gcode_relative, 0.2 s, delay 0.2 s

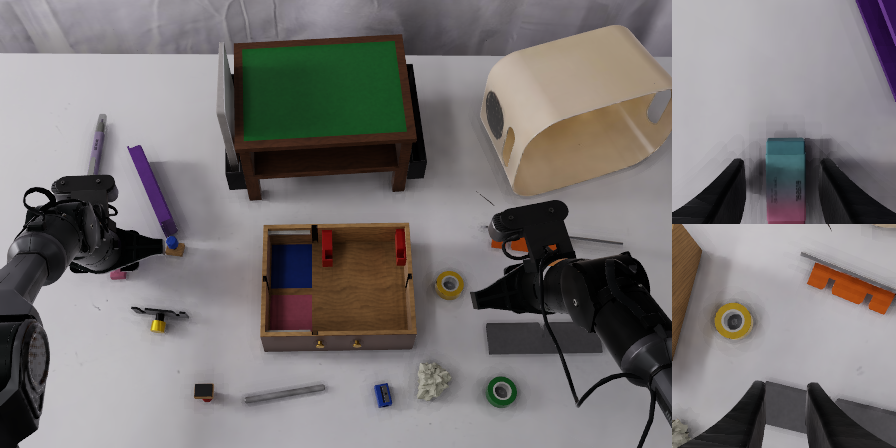R 335 -211 137, 40 11 -91, 24 -97 -1, 22. L 414 326 18, 27 3 -96, 6 -100 -1, 39. Camera -9 8 972, 45 1 -89, 2 -100 0

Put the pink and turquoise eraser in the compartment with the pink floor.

T1 G91 G1 X0.0 Y0.0 Z0.0 A0.0 B0.0 C0.0 S22.0
T2 G91 G1 X0.0 Y0.0 Z0.0 A0.0 B0.0 C0.0 S40.7
